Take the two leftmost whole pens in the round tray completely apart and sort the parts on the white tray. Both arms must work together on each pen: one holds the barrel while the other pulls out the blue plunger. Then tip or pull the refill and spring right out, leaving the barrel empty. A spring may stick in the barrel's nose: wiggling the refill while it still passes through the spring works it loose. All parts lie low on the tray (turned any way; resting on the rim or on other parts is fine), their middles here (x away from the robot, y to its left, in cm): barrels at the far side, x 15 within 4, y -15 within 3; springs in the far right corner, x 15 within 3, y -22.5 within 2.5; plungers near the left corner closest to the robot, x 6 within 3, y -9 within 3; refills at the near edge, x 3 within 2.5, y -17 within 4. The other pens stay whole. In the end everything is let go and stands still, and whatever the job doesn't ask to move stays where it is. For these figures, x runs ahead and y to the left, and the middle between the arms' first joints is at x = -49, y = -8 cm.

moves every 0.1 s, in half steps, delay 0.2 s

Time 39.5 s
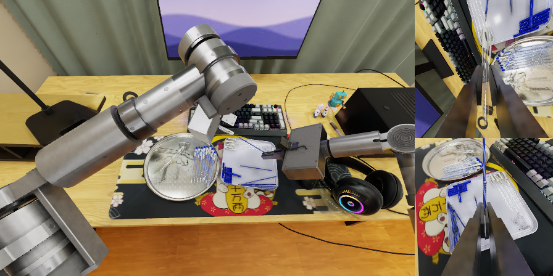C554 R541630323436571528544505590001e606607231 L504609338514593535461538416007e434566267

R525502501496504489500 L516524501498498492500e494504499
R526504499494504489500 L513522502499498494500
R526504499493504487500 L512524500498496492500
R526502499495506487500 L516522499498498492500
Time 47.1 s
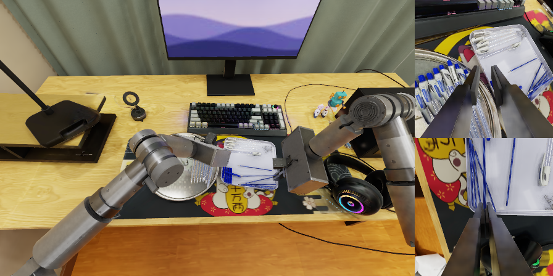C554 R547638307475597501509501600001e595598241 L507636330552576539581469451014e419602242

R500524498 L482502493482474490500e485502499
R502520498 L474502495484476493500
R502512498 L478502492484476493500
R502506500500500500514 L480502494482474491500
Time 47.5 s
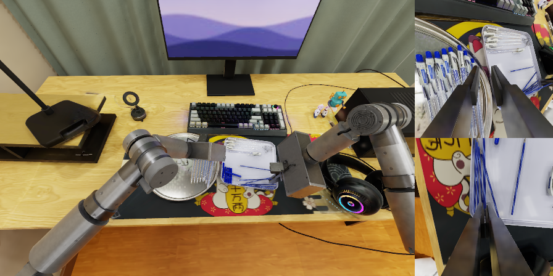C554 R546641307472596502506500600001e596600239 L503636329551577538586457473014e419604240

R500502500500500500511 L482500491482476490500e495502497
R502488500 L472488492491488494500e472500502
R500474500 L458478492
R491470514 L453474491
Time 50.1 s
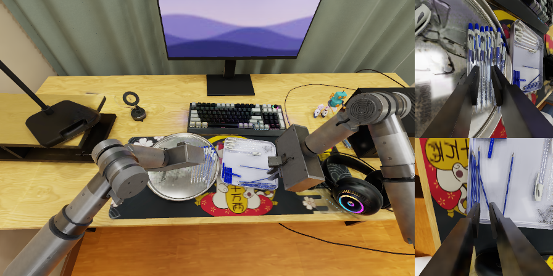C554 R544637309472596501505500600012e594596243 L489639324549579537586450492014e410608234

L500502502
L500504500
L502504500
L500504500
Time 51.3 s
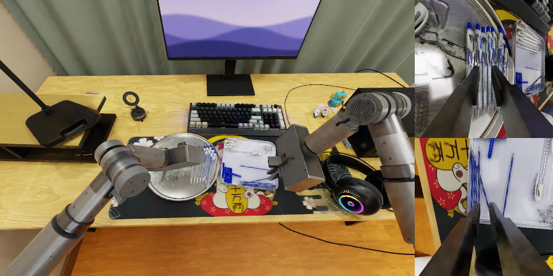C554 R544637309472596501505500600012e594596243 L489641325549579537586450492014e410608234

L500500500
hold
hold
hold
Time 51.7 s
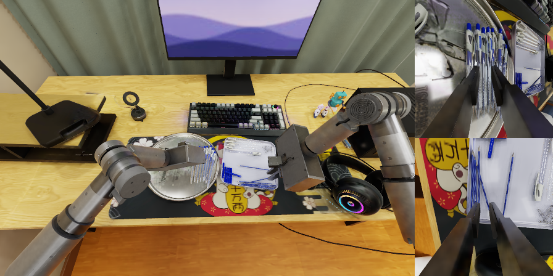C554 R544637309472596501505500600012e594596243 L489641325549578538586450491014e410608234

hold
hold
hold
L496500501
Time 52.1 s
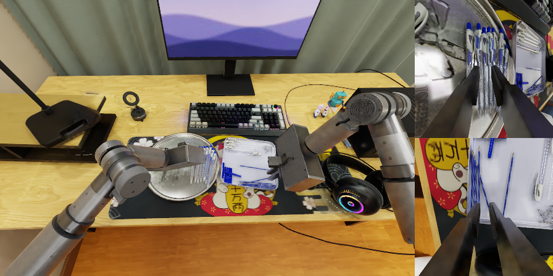C554 R544637309472596501505500600012e594596243 L489641325549579538586450492014e410608234

L492500500
L488500502
L486500503
L486500501
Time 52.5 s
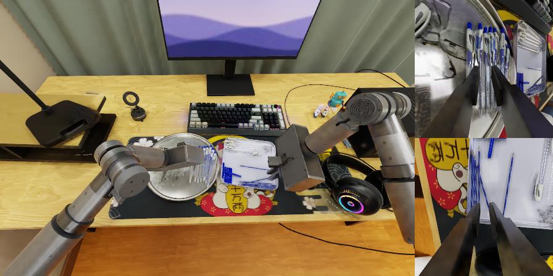C554 R544637309472596501505500600012e594596243 L488641325549579537586450492014e410608234

L486500501
L492500502
L492502502
L490502502
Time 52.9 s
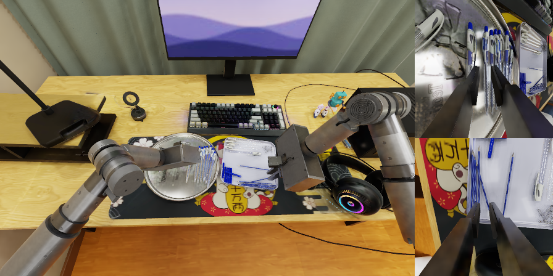C554 R544637309472596501505500600012e594596243 L486641326549579537586450492014e408608233

L492502502
L496492499
L498482498
L496488503503500514500
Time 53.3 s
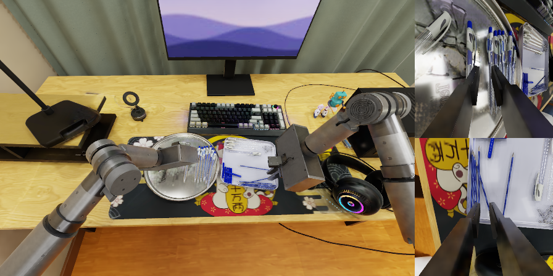C554 R544637309472596501505500600012e594596243 L484641325549579537586450492014e407608234

L495498503503500526500
L502498502502500518500
L502498502504500520500
L496502501504500528500
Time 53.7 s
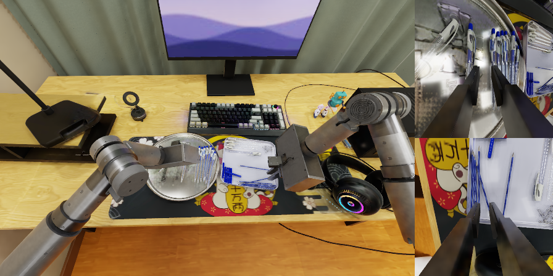C554 R544637309472596501505500600012e594596243 L483640325539584538592461492014e409606237

L500498502502502520500
L503496504502502520500
L496500503504500528500
L502498502504500518500
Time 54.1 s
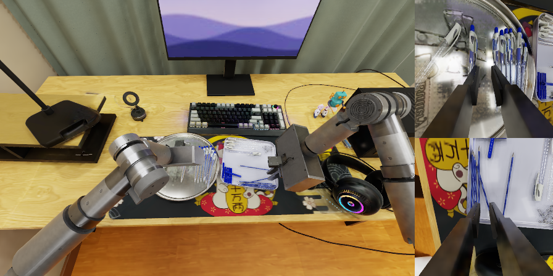C554 R544637309472596501505500600012e594596243 L481641326523589540597479491014e414603241

L502498502502502518500
L496502503502500528500e526474527
L503498504504500520500
L504496501501502506500
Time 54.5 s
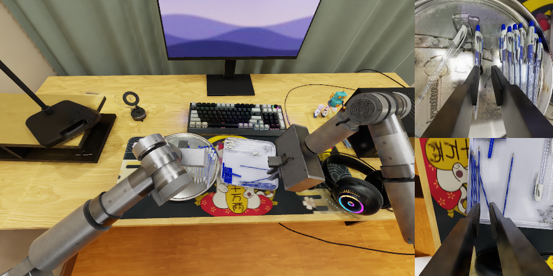C554 R544637309472596501505500600012e594596243 L480642326506591541600497491014e418600245

hold
hold
hold
hold
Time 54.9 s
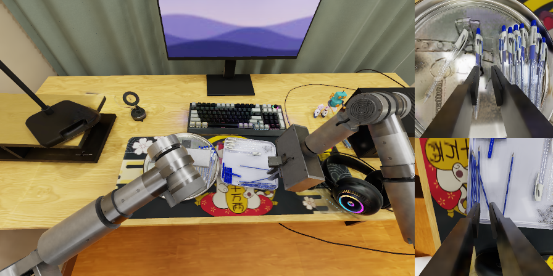C554 R544637309472596501505500600012e594596243 L481641326504591542600500491014e419598247

L496498501
L494496501500502500500
L494496501
L494498501502502500500
L496498501
L494498499
L496498499500502500500
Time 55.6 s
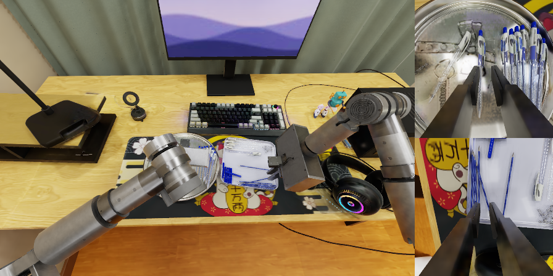C554 R544637309472596501505500600012e594596243 L479640326504591542599500489014e418598247

L496502501
L496504501
L496504499498502502500
L494502499
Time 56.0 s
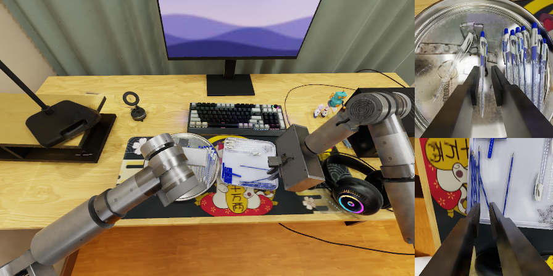C554 R544637309472596501505500600012e594596243 L479640327505590543599500488014e417598247

L494502501
L496502501e500508492
L496502501500502500500e500508492
L498504498
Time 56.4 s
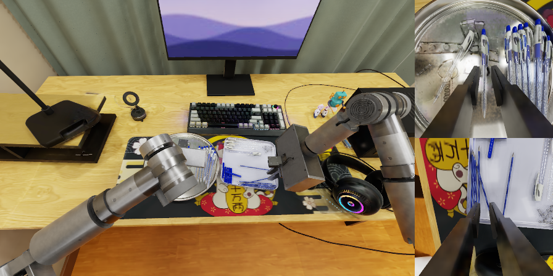C554 R544637309472596501505500600012e594596243 L478640327505591542599501487014e417598247

L498502498
hold
hold
hold
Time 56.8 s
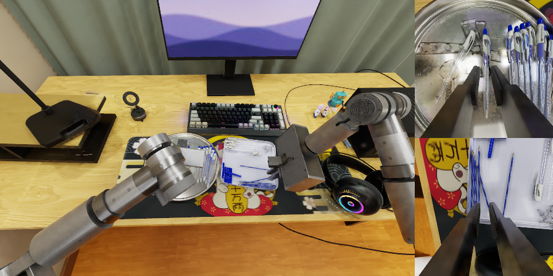C554 R544637309472596501505500600012e594596243 L477641326505591542599501486014e417599246

hold
L498502500
L500504500
L500506500500498498500
L502506500
hold
L500502500
L500504500
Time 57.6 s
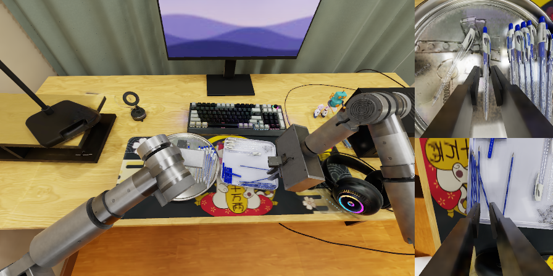C554 R544637309472596501505500600012e594596243 L478641326505591542599500487014e417599246

L500506500
L500504500
L500504500
L500504500
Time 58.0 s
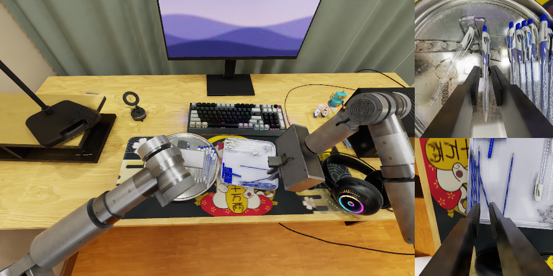C554 R544637309472596501505500600012e594596243 L478642326506591542599500487014e417599245

L500506500
L500506500
L500504498
L500504500
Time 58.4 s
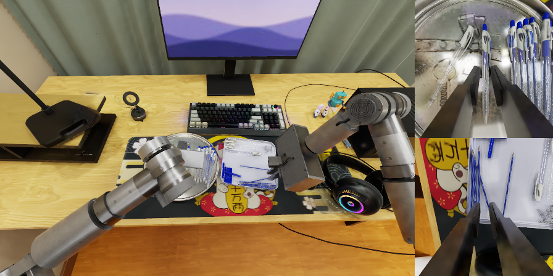C554 R544637309472596501505500600012e594596243 L478643326506591542599500487014e417600245

L500506500
L500504500
L500504500
L500500500
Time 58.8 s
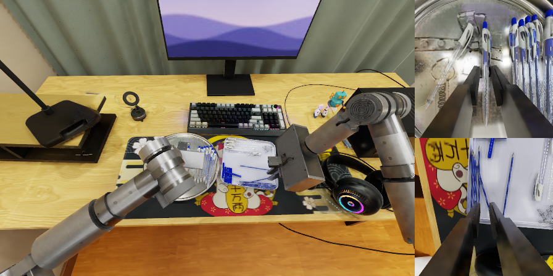C554 R544637309472596501505500600012e594596243 L478644326506591542599500487014e417600245

L500500500
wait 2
L500502498
L499502496
R495498505499504504506 L500502498500500500490
R490498510500506508506 L500500498500500500490
R490498510502506508500 L500488498
R491498508502506508500 L502478500
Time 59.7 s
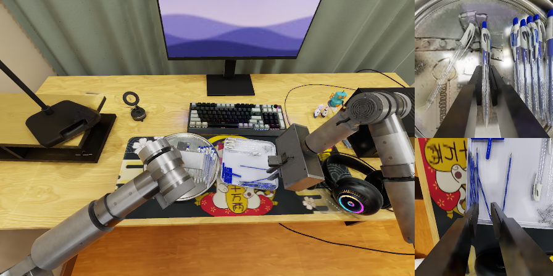C554 R543636311470595502508500600017e594596243 L477644326505590542599500487007e417600245

R493498506501504506500 L502476502
R493498507501504506500 L505474503504512499500
R491498508502504508500 L509472504508524500500
R493498506501504506500 L503480505506518501500
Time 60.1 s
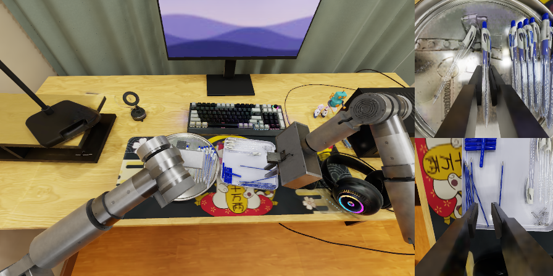C554 R541636313465594504512500599017e594597242 L478640326507591542599500483007e416599246

R495498505501504506500 L509486504504514501500
R493498506501502506500 L520484506506518501500
R495500505501504506500 L522482508506520501500e504500501
R497500505 L513486505504512501500e510502498
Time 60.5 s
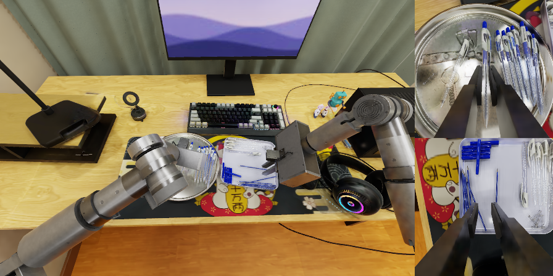C554 R540635314461592507514499599017e594598241 L481637327513589545595502469007e413598246

R493498506499504506500e511502502 L519494504504516499500
R490496510500506510500e510502500 L526498507508528500500
R494498511502506508500 L524500507510530500500
R492498510502506508500 L522500508508530500500
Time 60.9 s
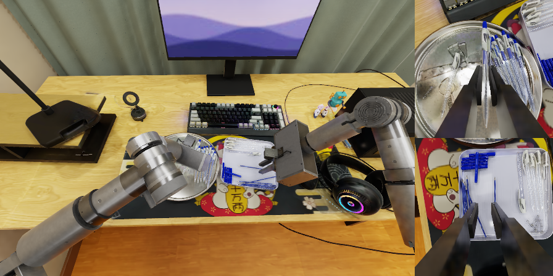C554 R537634316456589509517499598017e594598240 L485635328520587546589504454007e413598247

R490498510502506510500 L520500508509530502500e495502497
R490498510502506510500 L522498510509530502500e499504496
R490498510502506510500 L526500507508530500500
R490498510502506510500 L524500507508530500500
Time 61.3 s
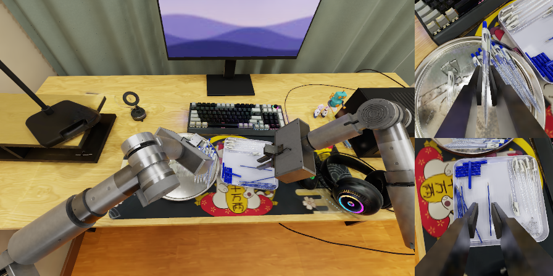C554 R536634318451586512522499597017e594599239 L491634330530584546575509434007e409597248

R490498510500506510500 L522500508508530500500
R489498508500506510500 L522498510511530502500
R493498506501504506500 L509498506506516501500e506502499
R495500503501502506500 L509498506504514501500e510504498
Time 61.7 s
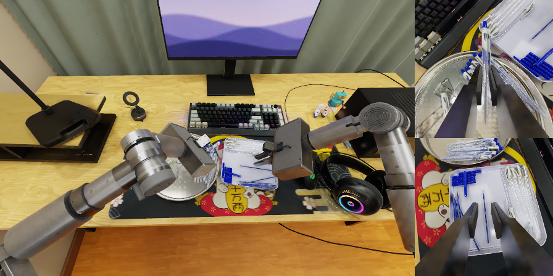C554 R534633321445582516527499596017e594600238 L497634331541580543557514419007e407596249

R491498508502504508500 L523500503506524501500
R493498506501504506500 L515502503504518499500
R495498503501504504500e510504498 L511498506504516499500
R493498507501504506500e510504500 L513498505506518501500
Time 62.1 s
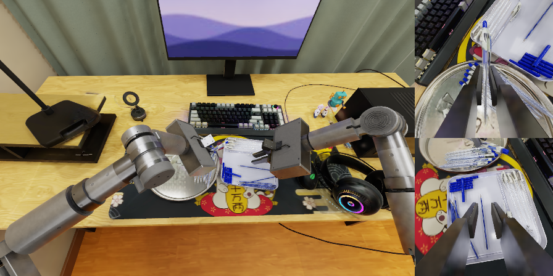C554 R532632322442579518529500596017e594601237 L500634332547579539546517413007e407595250

R495500507501502506500 L514498507506518501500e509496504
R498500502 L509500504502512502500e512500500
R497498505 L511494502504516499500
R493494507 L513490502508528500500
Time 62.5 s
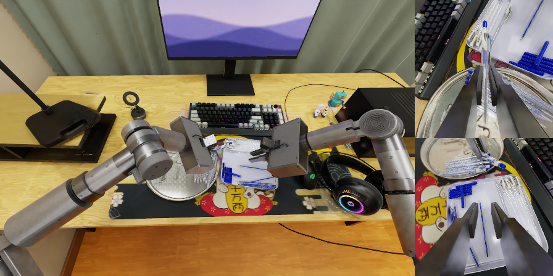C554 R530631323439577520532501595017e594602236 L502635333551578536535520408007e407593252

R493494506 L507490507511530502500
R493492507 L508490509511528502500
R494492509 L507492507508528500500
R492492510 L509490506508530500500
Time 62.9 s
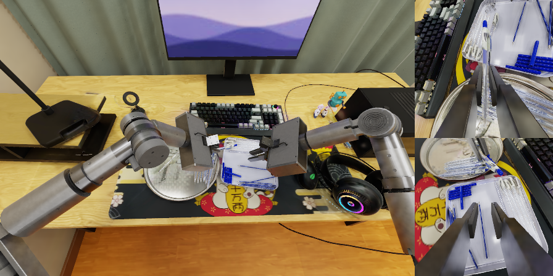C554 R530631324439577520532501595017e594601237 L506633333558576529512527404007e406589255

R491492508 L507490507509530502500
R491492508 L509488506508530500500
R493492507 L509488506510530500500e518476517
R493490507 L512488508510530500500e524476518
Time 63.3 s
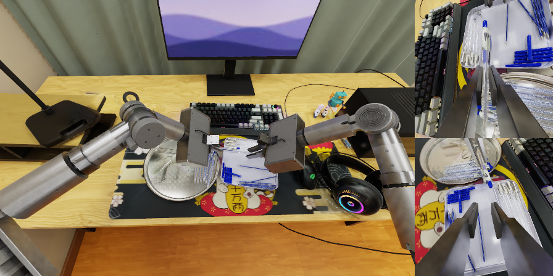C554 R528630326439577520532501595017e593599239 L507632333563575519489533406007e407583259

R495494505e508494509 L509492504504516501500
R498498502e509498504 L503494505
hold
hold
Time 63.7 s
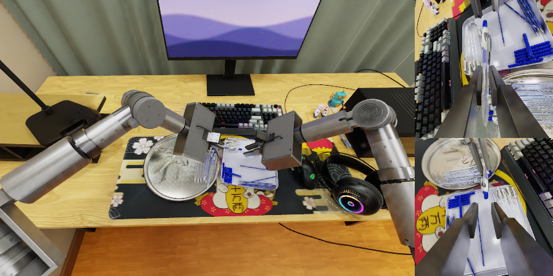C554 R527628327439577519531501595017e593598240 L509631334565575513477536410007e409579262

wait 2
R493504504
R487506507
R483506508
R483506508
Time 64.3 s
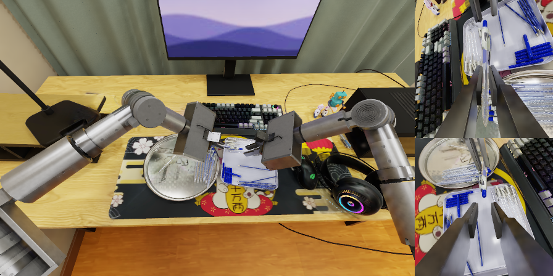C554 R526629328439577520532501595017e593598241 L509631334565575513477536410007e409579262

R487504505
R490502502
R494500501
hold
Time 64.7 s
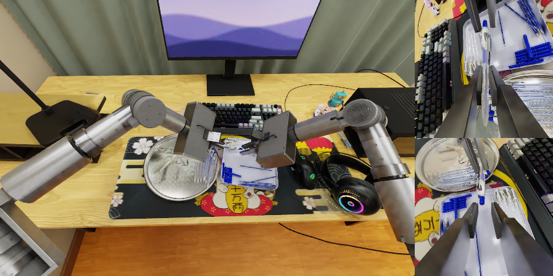C554 R524630329439577520532501595017e592597242 L509631334565575513477536410007e409579262

R500500500500500500483
R500500500500500500483
hold
hold
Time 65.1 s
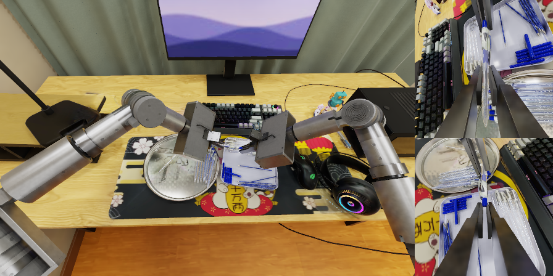C554 R523630329439577520532501595004e591597242 L509630335565575514477537410007e409579262

hold
R504498499
R507498496
R515498493
R523496491
R527496492e528510496
R529498492e528510496
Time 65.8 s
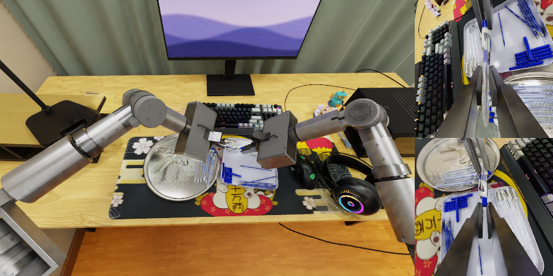C554 R526629328439577519532501595004e593597241 L510630334566574513477537410007e410579262

R531498494
R527496492
R527496492
R527496492
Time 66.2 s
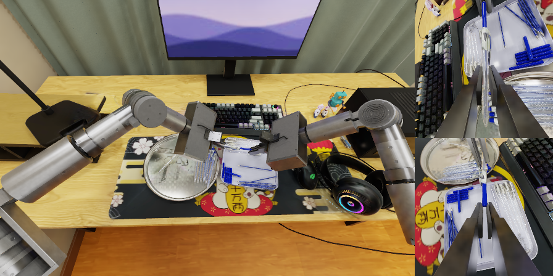C554 R531628326439577520531501595004e597599240 L510630334565574513477537410007e410579262

R529496492
R529498492
R516504489
R503510483500498502497
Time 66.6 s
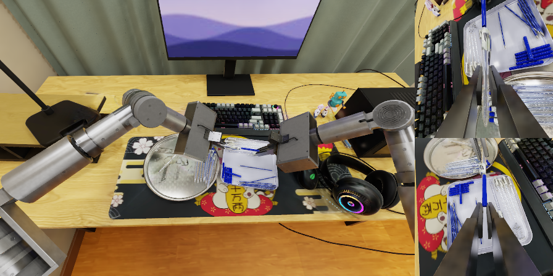C554 R537627325439577520532501595004e600601239 L510630334565574513477537410007e410579262

R492514481501496504497
R487516484501496504497
R483516487501496504497
R483516487501496504497
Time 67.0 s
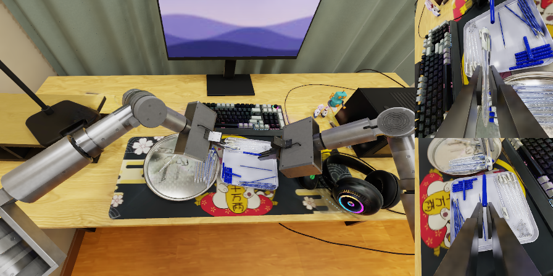C554 R536630322437575519530501595004e601603236 L510630334565574513477537410007e410579262

R483516487501496504497
R481516488501496504497
R479516488500496502497
R480518490498496502497
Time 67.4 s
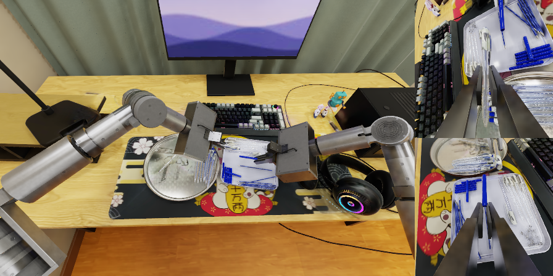C554 R533632320434573519527500596004e600605234 L510630334565574513477537410007e410579262

R480516490499494504497
R480516490501496504497
R480516492501496504497
R480518492
